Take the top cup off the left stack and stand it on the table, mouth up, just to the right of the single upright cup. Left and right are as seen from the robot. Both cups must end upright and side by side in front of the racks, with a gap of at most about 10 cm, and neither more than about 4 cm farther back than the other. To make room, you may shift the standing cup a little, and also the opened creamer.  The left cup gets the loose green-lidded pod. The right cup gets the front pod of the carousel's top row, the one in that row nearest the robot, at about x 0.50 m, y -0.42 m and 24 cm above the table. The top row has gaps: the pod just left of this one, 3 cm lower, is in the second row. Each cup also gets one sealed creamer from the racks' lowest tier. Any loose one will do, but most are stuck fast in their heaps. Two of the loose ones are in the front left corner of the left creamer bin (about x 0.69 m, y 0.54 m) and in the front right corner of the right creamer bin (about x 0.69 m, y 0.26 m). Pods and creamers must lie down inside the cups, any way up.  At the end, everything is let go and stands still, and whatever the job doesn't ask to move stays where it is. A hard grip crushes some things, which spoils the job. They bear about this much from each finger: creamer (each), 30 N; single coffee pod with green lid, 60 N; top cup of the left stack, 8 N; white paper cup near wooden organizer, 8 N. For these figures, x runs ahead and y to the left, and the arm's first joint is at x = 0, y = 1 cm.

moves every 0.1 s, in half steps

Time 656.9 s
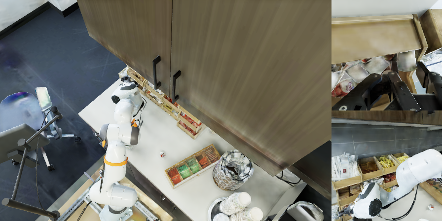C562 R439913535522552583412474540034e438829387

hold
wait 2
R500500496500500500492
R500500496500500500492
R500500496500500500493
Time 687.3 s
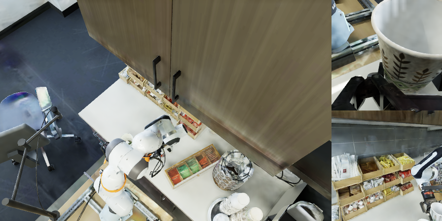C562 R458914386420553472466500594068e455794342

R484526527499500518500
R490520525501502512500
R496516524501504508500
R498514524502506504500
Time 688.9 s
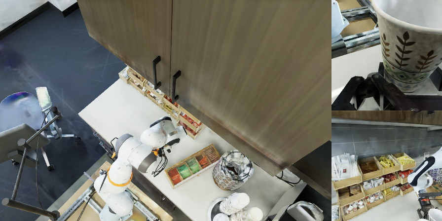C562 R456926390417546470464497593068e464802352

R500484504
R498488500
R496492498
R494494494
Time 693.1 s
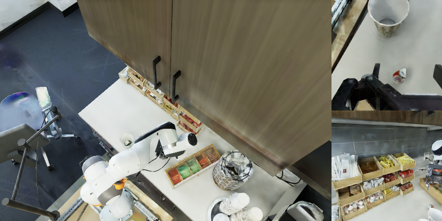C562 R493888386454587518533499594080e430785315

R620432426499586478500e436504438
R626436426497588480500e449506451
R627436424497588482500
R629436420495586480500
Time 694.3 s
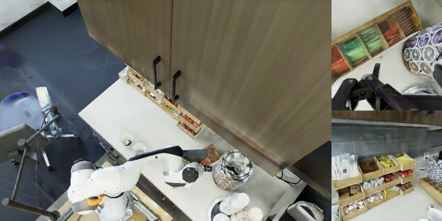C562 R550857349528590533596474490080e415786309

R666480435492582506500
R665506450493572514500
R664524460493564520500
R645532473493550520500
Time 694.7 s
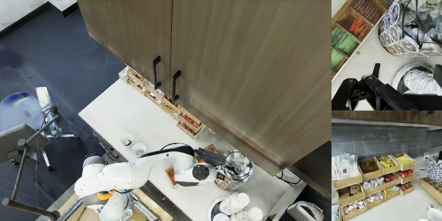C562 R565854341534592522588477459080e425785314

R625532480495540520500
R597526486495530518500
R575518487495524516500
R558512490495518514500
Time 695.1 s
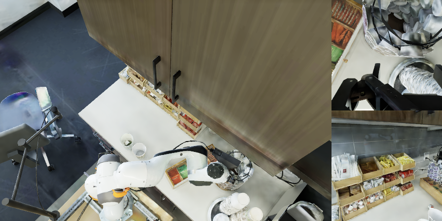C562 R580858338531594516580483443080e440785317

R546510493495514512500
R538510496495510512500
R532512496495508510500
R526512498495504510500
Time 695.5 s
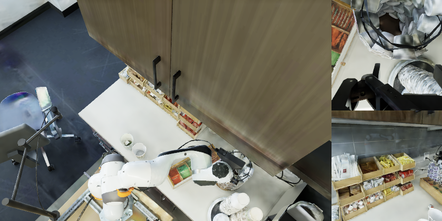C562 R583858337530594514578485439080e445786317

R522512499495502508500
R518512499495502508500
R516512499495502508500
R516512499495502508500
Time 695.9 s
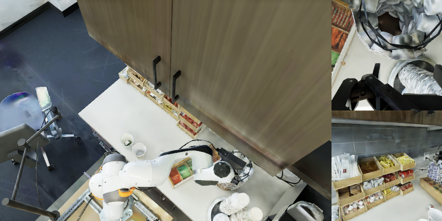C562 R584859337528595513578486439080e446786317

R516510499496500504500
R514506501
R508502499
R502496500
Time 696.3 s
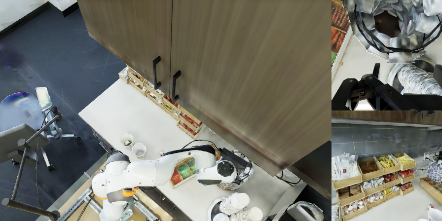C562 R586860337527596512578486439080e449787318

R498494500
R496494500
R496498500
R494500500
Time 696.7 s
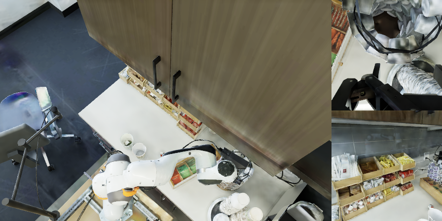C562 R586860337527596512578486439080e450787318

R494500500
R494500500
R494500498
R494500498
R494500498
R494500500
R494500500
R496500500
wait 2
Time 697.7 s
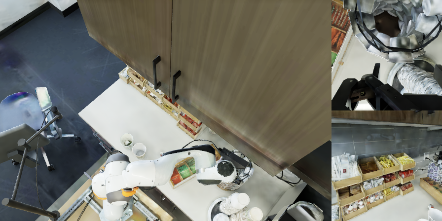C562 R586859337527596512578486439080e449787318

hold
hold
hold
R504512502496500506483
R508524503493498510483
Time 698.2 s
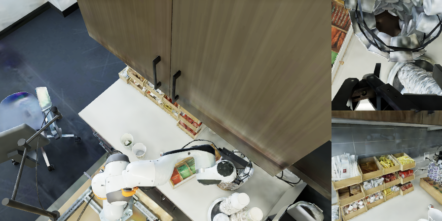C562 R585860337526596512578486439072e449787318

R512536505491496513485
R520544507491496515500
R527544508495498512500
R531540508497500508500
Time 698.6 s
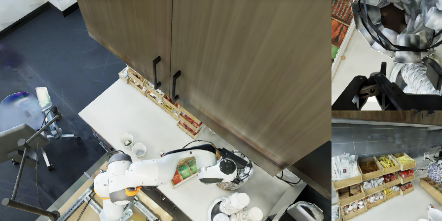C562 R585866337520597509580489441063e452788319

R528532506496500506500
R526526506
R527518508
R525514508
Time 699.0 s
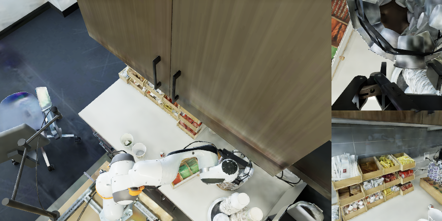C562 R585870337518598508581490442063e455789319

R525508508
R524504506
R524502506
R524502506
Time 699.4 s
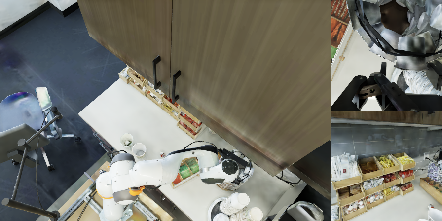C562 R585870338518598508581490442063e455789319

R524504506
R520504507
R516504505
R510502501
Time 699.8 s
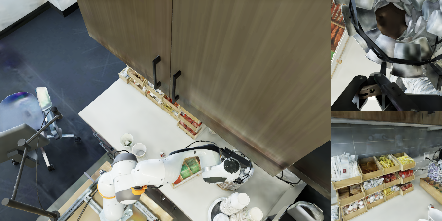C562 R588871339518598508581490442063e458790319

R504500498
R498498496
R496496496
R494498496
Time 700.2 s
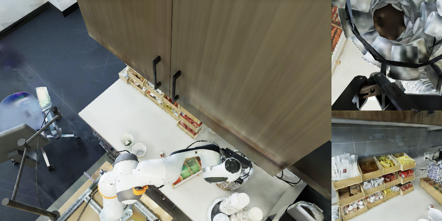C562 R589871338519598508580489441063e459790320

R494498498
R492498499
R492498501
R492498501
R492498499
R494498498
R494498498
R494498498
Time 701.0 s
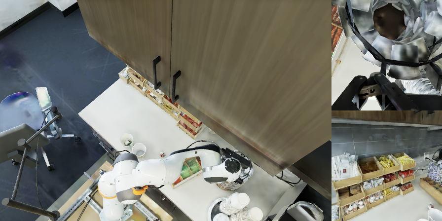C562 R589871338518598507580489441063e458790320

R494500500
R496502500
R496502500
R498504500
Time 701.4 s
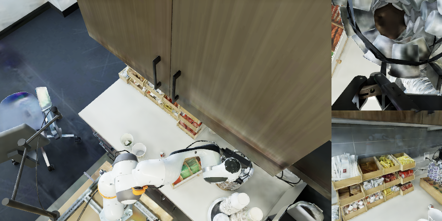C562 R588870338518598507580490441063e458790320

hold
hold
hold
hold
hold
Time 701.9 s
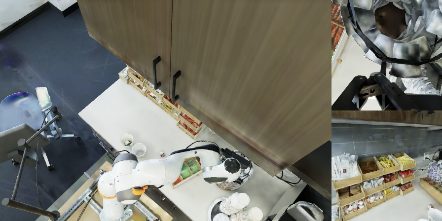C562 R588871338518598507580490441063e458790320

R502500500500500498460
R502500500500500498460
R502500500500500498460
R502500500500500498460
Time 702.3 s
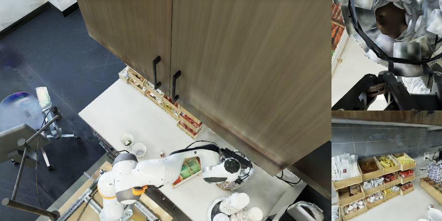C562 R588871338518598507580490441043e458790320

R504500500500500498460
R504500500500500498460
R504500500500500498460
hold
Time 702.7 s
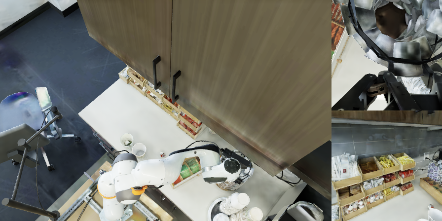C562 R588871338518598507580490441043e458790319

hold
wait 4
R495498490
R487498481498500496490
R467494460496500492490
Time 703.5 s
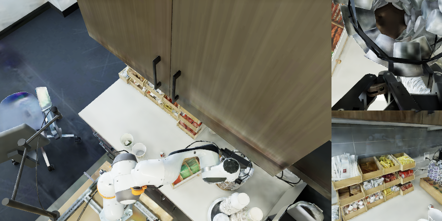C562 R588871338519598507580489441043e457789319

R446490441493500490490
R412482465494488492490
R384476499496478494490
R358476539498460500490
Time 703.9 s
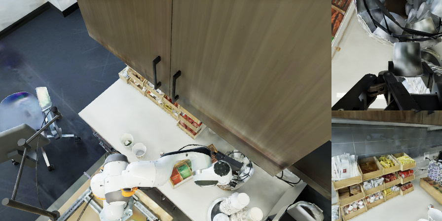C562 R579868334523597505583483447043e445786317

R344480564500448504490
R335492579502434508490
R329502585505424514490
R327508583503420516490
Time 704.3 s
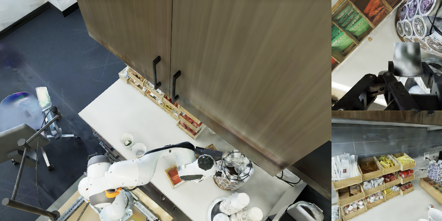C562 R558867345519598511596484478043e429785315

R329512579499418516490
R330516573493420512490
R330522569487420509490
R330528563478422503490
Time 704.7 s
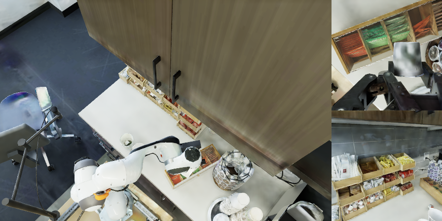C562 R536871357510599512597488519043e417786311

R331532555470422498490
R332532545466424494490
R334532539463424492490
R336532536463426490490
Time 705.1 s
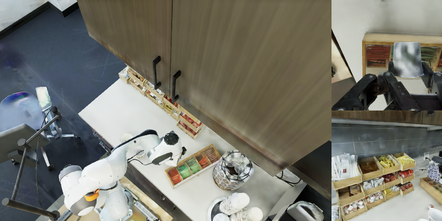C562 R512877367511599500581491557043e404789305

R340532534463426488490
R342530538465430484490
R344528540469434480490
R349526546472440474490
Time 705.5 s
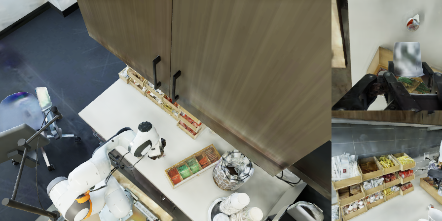C562 R489884377522597490554496584043e395795297

R355524549476442469490
R377520544482452469490
R398516542488462471490
R426512535493472476490
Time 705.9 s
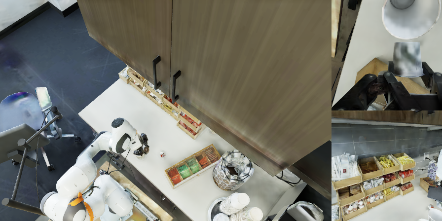C562 R469888384538592490530498595043e390800287

R444508530493478482490
R457504525495484488490
R465502522495488490490
R473500518496492492490
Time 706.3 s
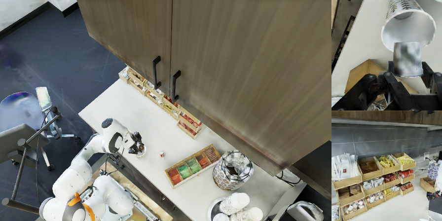C562 R462890388545589492520499598043e389802285

R477500515498494494490
R481498513498496494490
R485498513
R489496511
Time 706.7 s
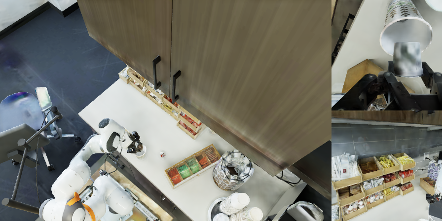C562 R460890389547588492518499598043e389802284

R491496509
R493496508
R493496508
R493496508
R493496508
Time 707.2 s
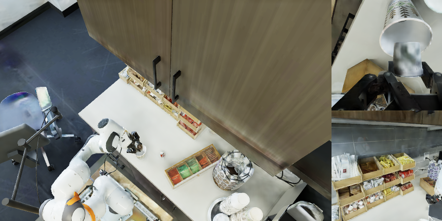C562 R460890389548588492518499598043e389802285

R492496506
R494496506
R496498502
hold
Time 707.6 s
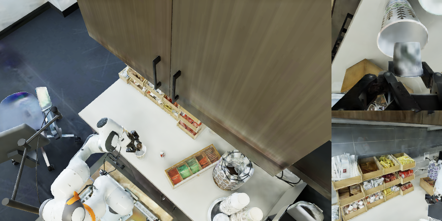C562 R459890390548587493517498598043e389802285

hold
R502500496
R502498496
R502498496
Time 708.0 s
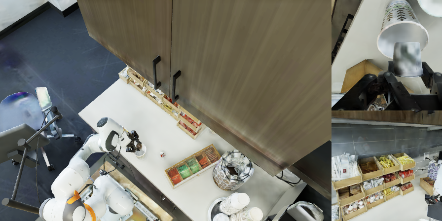C562 R459890390548587492517499598043e389801285

R502496496
R504498498
R504498498
R504498498
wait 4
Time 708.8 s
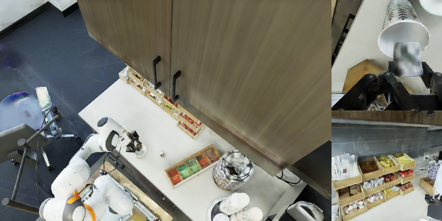C562 R459890390548587491518500598043e389801286

hold
R502510500
R504522498
R504542498
R504560500
R504572504
R502574506
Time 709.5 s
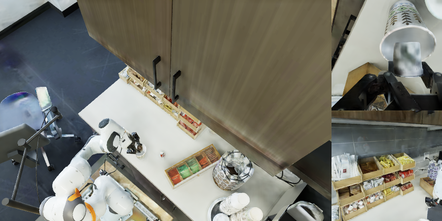C562 R460895389548587490519501598043e389800288

R502566506
R501558508
R501546508
R499540508
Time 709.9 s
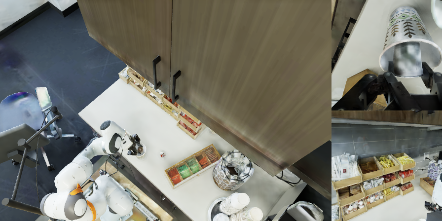C562 R460902389547588489519502598043e390798291

R501532508
R501530508
R500524506
R500520506
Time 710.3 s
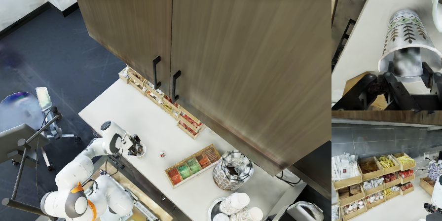C562 R460904389547588489519502598043e391798293

R500518506
R500516506
R500516506
R500514504
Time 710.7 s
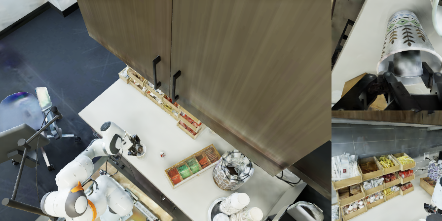C562 R460904389547588491518501598043e391797293

R502510502
R502504502
hold
hold
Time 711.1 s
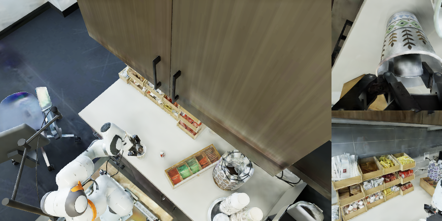C562 R460906389548587492518500598043e391797294

hold
hold
R500498500500498500514
R500498500500498500505
R498498500500500500505
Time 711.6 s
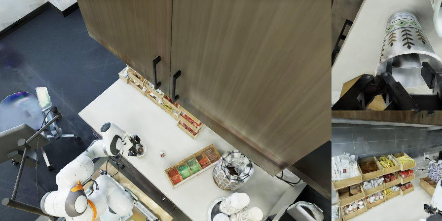C562 R460906389548587492518500598048e391797294

hold
hold
hold
hold
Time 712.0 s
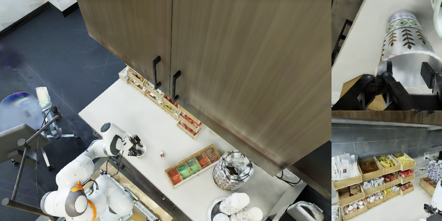C562 R460906389548587492518500598048e391797294

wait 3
R498486500
R498472500
R498442500
R500416498
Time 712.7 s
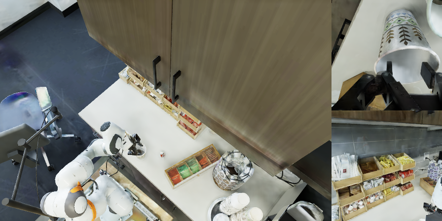C562 R460903390548587492518499598048e390798293

R499410522494490502500
R499414546490480503500
R502442594482466503500
R504468632476456504500
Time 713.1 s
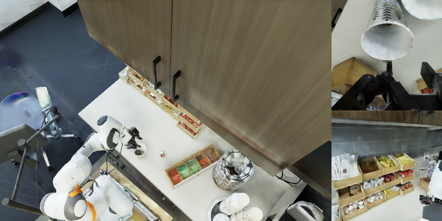C562 R460890399551586496507500600048e391797294

R508492662470450508500
R510508684467446510500
R511516700467444514500
R509518706469444516500
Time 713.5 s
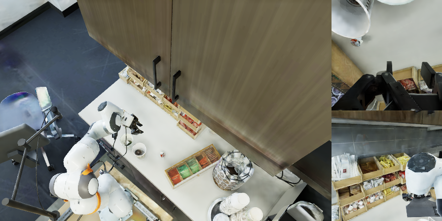C562 R462887422554584498480515597048e404789314

R505516708471444518500
R505514706471446516500
R508516698473448514500
R514522693475450512500
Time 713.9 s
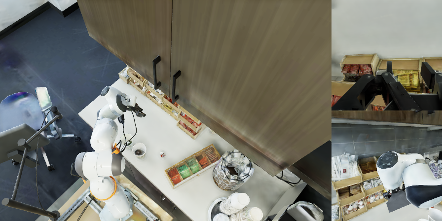C562 R464887451554584504453526584048e430788336

R529540671484458503500
R539558648492464495500
R547572613501472486500
R552574589507476480500
